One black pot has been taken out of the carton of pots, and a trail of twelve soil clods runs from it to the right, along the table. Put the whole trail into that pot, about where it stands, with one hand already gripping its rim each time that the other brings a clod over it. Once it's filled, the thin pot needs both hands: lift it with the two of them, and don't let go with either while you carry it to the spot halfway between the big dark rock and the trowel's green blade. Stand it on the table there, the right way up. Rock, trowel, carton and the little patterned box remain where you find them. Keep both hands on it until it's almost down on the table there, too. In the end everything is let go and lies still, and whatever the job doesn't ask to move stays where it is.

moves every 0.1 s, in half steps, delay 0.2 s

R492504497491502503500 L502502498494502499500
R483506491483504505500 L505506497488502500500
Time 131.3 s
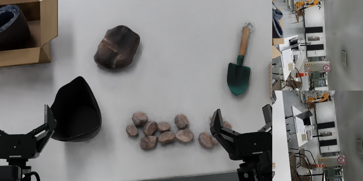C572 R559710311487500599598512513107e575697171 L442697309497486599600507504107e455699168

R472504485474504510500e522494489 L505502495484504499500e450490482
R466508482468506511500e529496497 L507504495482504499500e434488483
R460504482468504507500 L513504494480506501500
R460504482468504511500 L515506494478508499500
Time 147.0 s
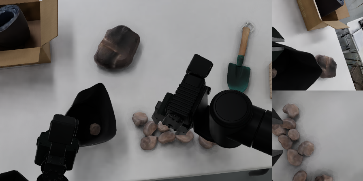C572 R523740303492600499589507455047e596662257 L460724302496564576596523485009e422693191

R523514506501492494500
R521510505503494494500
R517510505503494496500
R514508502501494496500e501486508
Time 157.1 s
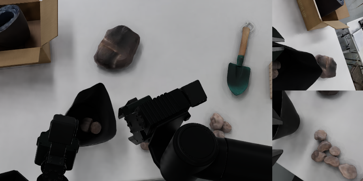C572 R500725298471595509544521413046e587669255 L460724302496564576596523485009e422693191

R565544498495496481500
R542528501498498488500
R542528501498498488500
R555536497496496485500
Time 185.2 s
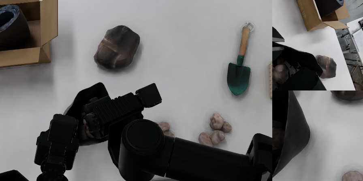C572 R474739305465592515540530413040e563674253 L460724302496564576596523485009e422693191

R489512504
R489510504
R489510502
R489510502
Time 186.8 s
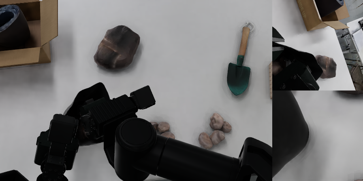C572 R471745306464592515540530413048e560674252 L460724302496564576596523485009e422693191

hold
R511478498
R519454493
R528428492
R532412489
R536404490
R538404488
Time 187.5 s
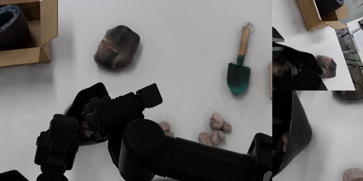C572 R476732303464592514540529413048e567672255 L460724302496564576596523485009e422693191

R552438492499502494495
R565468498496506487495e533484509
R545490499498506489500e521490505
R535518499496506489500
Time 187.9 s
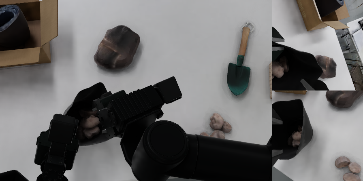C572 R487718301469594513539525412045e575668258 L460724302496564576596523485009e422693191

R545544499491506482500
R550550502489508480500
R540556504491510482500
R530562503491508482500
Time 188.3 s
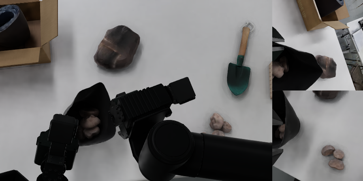C572 R495724301479597509537517409044e576667258 L460724302496564576596523485009e422693191

R525560496491506482500
R515538496494504489500
R511532498495504491500
R511534498495504491500
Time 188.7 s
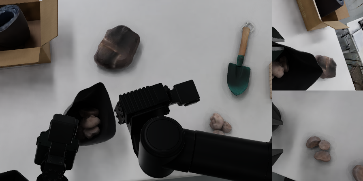C572 R500734302489599505534509406044e574668258 L460724302496564576596523485009e422693191

R511534494495504491500
R509528495495502493500
R505522495497502493500e488496502
R505518497497502495500
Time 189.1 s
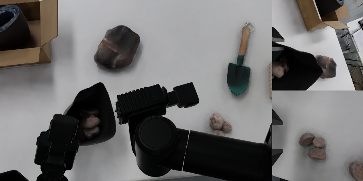C572 R503740302495600503531504405044e571668258 L460724302496564576596523485009e422693191

R504514501499500496500
R506516501499502496500
R504516499499500496500
R502514498499500496500
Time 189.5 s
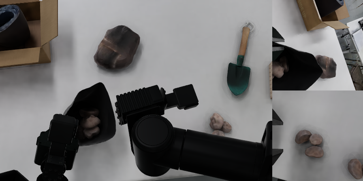C572 R504743302498600501530501405044e569668258 L460724302496564576596523485009e422693191

R500510498
R499504496
R501504496
R500504498
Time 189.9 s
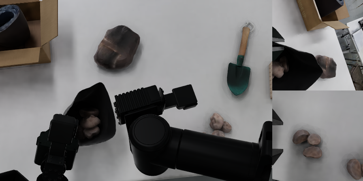C572 R504744302500600501530501405044e568668258 L460724302496564576596523485009e422693191

R500502498
R500502498
hold
R514512504500506500500
R529524511500512500500
R533536511498512500500
R527540510498510500500
R519534507500508500500
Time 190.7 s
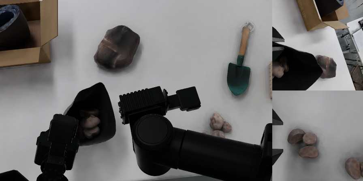C572 R507748303500600500526500403044e568670257 L460724302496564576596523485009e422693191

R510520504
R502518500
R498518502
R500518500
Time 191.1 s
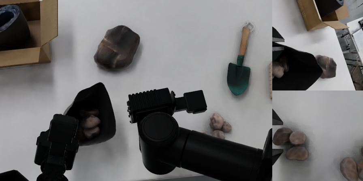C572 R511754304500600500522500402044e568672255 L460724302496564576596523485009e422693191

R500516500e494514489
R500514500e494514489
R499516496
R498514502
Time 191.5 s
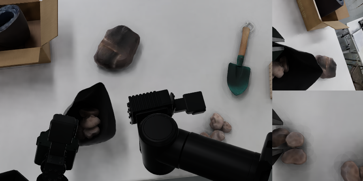C572 R511758304500600501522500402044e567674254 L460724302496564576596523485009e422693191

R500508502
R500502502500500500460
R500500502500500500460
R500500502500500500464
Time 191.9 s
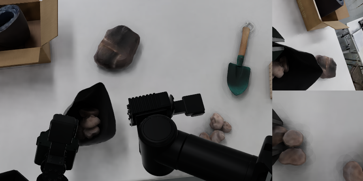C572 R511760304500600500522500402036e566675252 L460724302496564576596523485009e422693191

R500500502500500500464
R500500502500502500464
hold
hold
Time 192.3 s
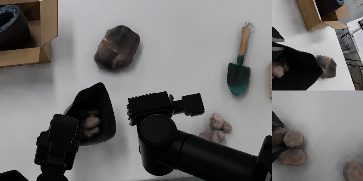C572 R510760304500600500522500402036e566675253 L460724302496564576596523485009e422693191

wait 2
R502476500
R502452500
R495416505507492509490
R491392505513486518490
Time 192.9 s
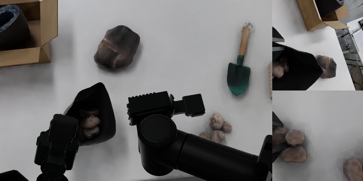C572 R511756303500600499521499402036e569674253 L460724302496564576596523485009e422693191

R482384501515486523490
R470386497513486522490
R450392494514486525490
R440398495514486525490
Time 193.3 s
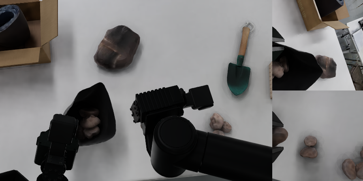C572 R506734303486599507530511405036e579670256 L460724302496564576596523485009e422693191

R436428492511488520490
R436452496512490516490
R432462493510490516490
R455476493504492511490
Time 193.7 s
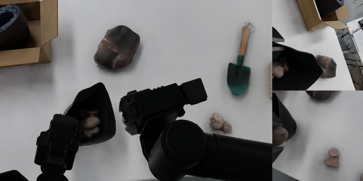C572 R496720302472595513534522409036e581668257 L460724302496564576596523485009e422693191

R458508497503494507490
R449532504505496507490
R443540501503496507490
R457552503
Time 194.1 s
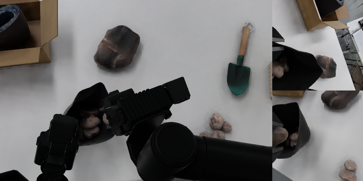C572 R484719302464592517536530412036e575670256 L460724302496564576596523485009e422693191

R469562505
R475566506
R482546501
R486536502
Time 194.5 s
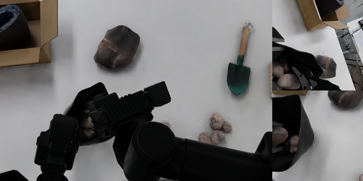C572 R476730304462591517537531412036e568674254 L460724302496564576596523485009e422693191

R485534504
R486534502
R488528500
R490522500
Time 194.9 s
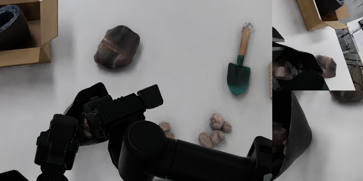C572 R474737305462591517536531412036e564675252 L460724302496564576596523485009e422693191

R492516501
R492514501
R494514501
R494514499
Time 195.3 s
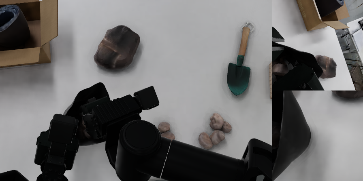C572 R472741306462591517536531412036e561676251 L460724302496564576596523485009e422693191

R492512499
R494508497
R498506498500498500514
R498504498500498500511
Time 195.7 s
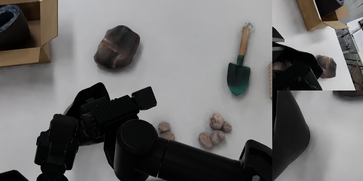C572 R471743306462591517536531412036e559676251 L460724302496564576596523485009e422693191

R500502498500500500509
hold
hold
hold
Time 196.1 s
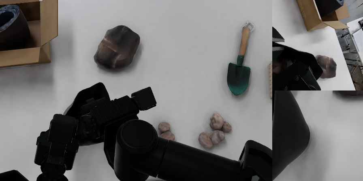C572 R471744306462591516537531412046e559676251 L460724302496564576596523485009e422693191

hold
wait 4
R511474496
R522448491
R532418489
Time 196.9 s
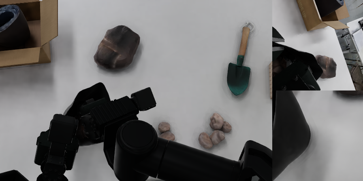C572 R471742305462591516537531412046e562675251 L460724302496564576596523485009e422693191

R538398488
R548396489
R554402490
R551444496503484494500
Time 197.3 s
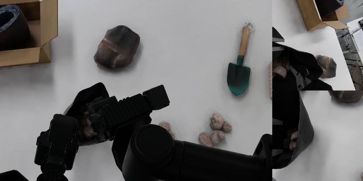C572 R480724301463591516537530412046e571673254 L460724302496564576596523485009e422693191

R543480499504470488500
R546510501503466484500
R548522504503466484500
R552530506503468484500
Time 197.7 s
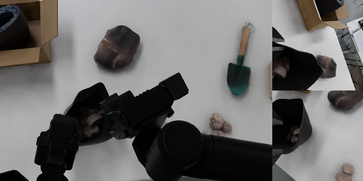C572 R489718299466593511554529421046e582667257 L460724302496564576596523485009e422693191

R550534504501468484500
R548536504501468484500
R548538506503468484500
R548538506503468484500
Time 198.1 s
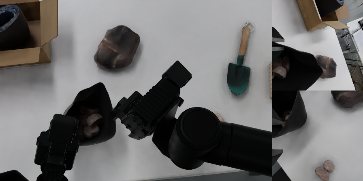C572 R498725299475597504575522438046e588663258 L460724302496564576596523485009e422693191

R548538506503468484500
R546538505503468484500
R546540505503468484500
R541536507503470484500
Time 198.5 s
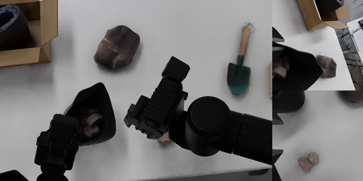C572 R507734299485599500590514459046e590660259 L460724302496564576596523485009e422693191

R536528506502476488500
R524520504501482492500
R514512504501490494500
R510510504501490494500
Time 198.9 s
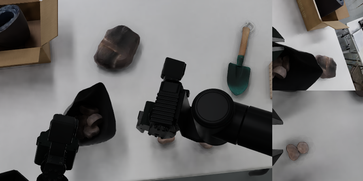C572 R515740299493600499597506477046e590659260 L460724302496564576596523485009e422693191

R510510504501488496500
R512510504501490496500
R512508504503492496500
R508508501503490496500
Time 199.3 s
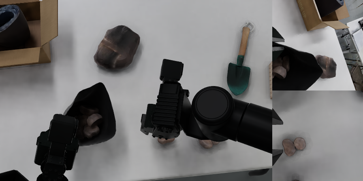C572 R517743299496600499599503483046e589658261 L460724302496564576596523485009e422693191

R510508502501490496500
R510508504501492496500
R505504505
hold
